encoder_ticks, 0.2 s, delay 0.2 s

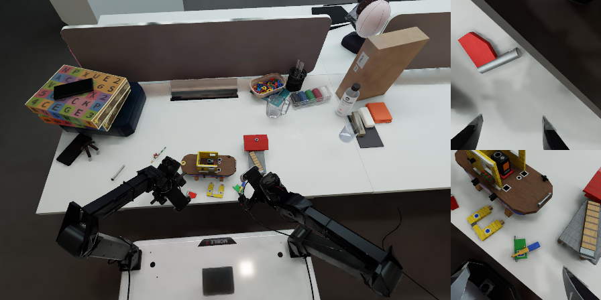R joints 41 45 28 -24 4 2, 208 -141 122, 58 44 -69, 59 -81 -1, 88. L joints -34 84 50 -42 -5 108, 245 156 51, 20 -6 -98, -62 77 -18, 54. Camera -124 -36 981, 50 -3 -87, -7 -100 -1
2513,2566,2366,1770,2092,2074,88,1662,3008,2619,1568,1994,3278,54

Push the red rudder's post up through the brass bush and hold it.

2513,2566,2366,1770,2092,2074,88,1561,3025,2634,1583,1955,3618,54
